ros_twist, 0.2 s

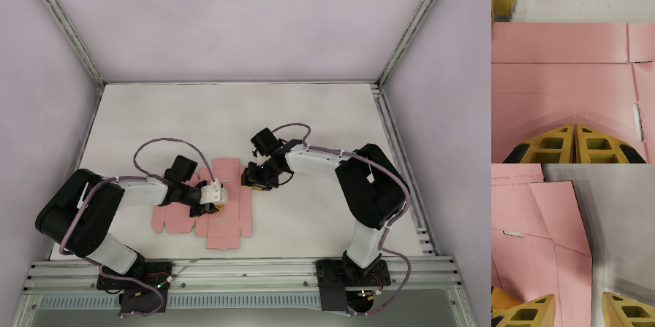R 269 -23 29, 0 47 -88, -2 -88 -47, 31. L 204 76 15, -2 -71 -70, -100 2 1, 0. Camera -112 -3 852, 49 -1 -87, -1 -100 0

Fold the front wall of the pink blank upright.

right_twist: {linear: {x: 0.000, y: 0.002, z: -0.013}, angular: {x: 0.00, y: 0.00, z: 0.00}}
right_gripper: {position: 0.030}
left_twist: {linear: {x: 0.000, y: 0.000, z: 0.000}, angular: {x: 0.01, y: 0.01, z: 0.00}}
left_gripper: {position: 0.000}
